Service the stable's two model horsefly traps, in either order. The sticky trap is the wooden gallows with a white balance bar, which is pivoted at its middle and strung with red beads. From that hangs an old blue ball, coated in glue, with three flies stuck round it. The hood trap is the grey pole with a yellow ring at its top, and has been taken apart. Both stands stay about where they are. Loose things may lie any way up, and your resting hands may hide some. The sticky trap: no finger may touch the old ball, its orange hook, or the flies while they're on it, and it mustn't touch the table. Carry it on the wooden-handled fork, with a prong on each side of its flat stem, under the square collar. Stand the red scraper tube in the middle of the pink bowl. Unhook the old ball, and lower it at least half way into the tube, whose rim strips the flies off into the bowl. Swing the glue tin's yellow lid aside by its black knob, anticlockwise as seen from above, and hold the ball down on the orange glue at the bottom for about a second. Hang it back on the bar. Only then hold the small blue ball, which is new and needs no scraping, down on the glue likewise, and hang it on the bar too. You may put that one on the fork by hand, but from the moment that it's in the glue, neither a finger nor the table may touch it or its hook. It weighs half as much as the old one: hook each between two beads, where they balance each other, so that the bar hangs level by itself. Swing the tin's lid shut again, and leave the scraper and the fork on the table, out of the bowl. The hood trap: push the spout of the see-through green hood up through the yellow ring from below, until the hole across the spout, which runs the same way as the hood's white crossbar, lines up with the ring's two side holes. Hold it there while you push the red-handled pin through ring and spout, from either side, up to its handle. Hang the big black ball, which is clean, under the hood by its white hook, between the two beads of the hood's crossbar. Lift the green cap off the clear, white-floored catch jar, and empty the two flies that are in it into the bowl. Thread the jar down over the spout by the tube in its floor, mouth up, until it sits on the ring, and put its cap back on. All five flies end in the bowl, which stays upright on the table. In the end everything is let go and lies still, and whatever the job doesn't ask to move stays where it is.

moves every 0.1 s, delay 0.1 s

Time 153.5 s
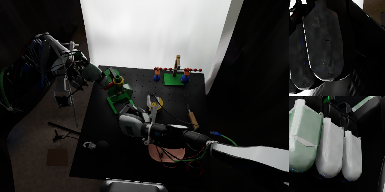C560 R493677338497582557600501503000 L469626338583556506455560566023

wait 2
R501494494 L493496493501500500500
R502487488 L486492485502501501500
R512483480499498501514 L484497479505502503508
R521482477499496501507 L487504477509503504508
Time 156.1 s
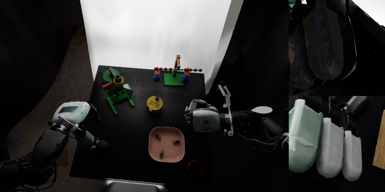C560 R550668337488587549597500523033 L461653306560580500500500600056

R497502499500499501505 L497522487499511506509
R498502499500499500505 L497514493499506504507
R497502499499499500505 L498512495499505503510
R499500500500500500505 L500511496500505502510
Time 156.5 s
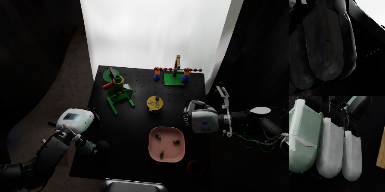C560 R549668336488587548597500524033 L460658303555584494511500599061

L499512495500505503508
L500511495500505502506
L500510496499505502505
L499510496499504503505
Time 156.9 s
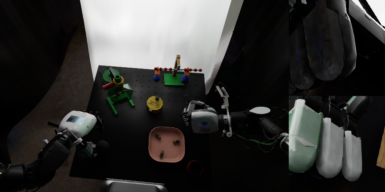C560 R549669336487587548597500525033 L460661301552585491518499598065

L500509497500504502505
L501507497500503501505
L500504498
L500502499
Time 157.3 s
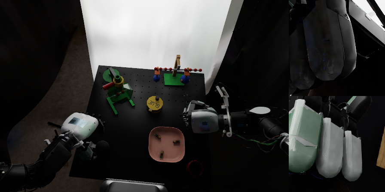C560 R549669336487587548597500525034 L460664300549587489523500597066

hold
hold
R500506498 L502507500
R501513495 L503513500
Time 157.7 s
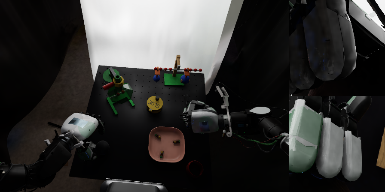C560 R549669336487587548597500525034 L460664300549587489523500597066

R501518493 L504517498
R500518492 L505517497
R499516494 L505515497
R500513495 L505512497
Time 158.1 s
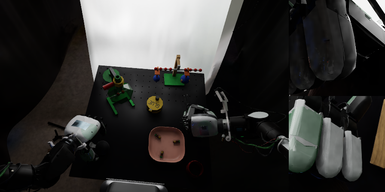C560 R550674334488586549597500525034 L461670300549587489523500597066

R500508497 L503507498
R499507497 L503506499
R499507497 L502507500
R499509496 L502508499
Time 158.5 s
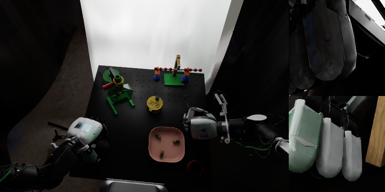C560 R550676333488587549597500524034 L462672300549587489523500597066

R499509496 L503509498
R499507497 L503506499
R499504498499500500464 L502503499499500499460
R499503499499500500464 L501501500500500499460
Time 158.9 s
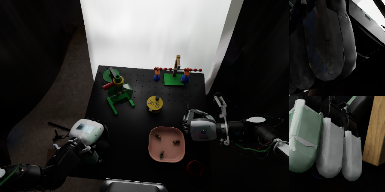C560 R550678332488587549597500525023 L463675300549586488523500597057

R499502499500500500479 L499501500500500500460
R499501499500500500487 L499501499500500500460
R499502499499500500487 L500501500500500500460
R500501500500500500487 L500501500500500500460
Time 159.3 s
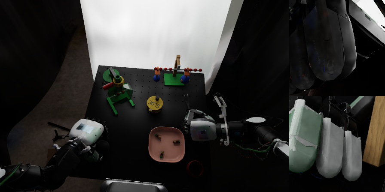C560 R550679332488587549597500524016 L463675300550586489523499597048

hold
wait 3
R497491497499499500490 L500495501503502501490
R496481494498498499490 L501489501505503502490
R490475486496495497490 L505490500509506503490
